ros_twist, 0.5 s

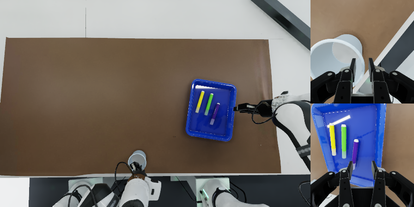R 482 -464 133, 1 38 -93, -19 -91 -37, 44. L 188 30 93, 1 -1 -100, -85 -53 -1, 25. Camera 442 -23 870, 10 -3 -99, -1 -100 3

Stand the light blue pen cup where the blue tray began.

right_twist: {linear: {x: 0.118, y: 0.184, z: -0.053}, angular: {x: -0.41, y: 0.41, z: -0.10}}
right_gripper: {position: 0.049}
left_twist: {linear: {x: 0.000, y: 0.000, z: 0.000}, angular: {x: 0.00, y: 0.00, z: 0.00}}
left_gripper: {position: 0.000}
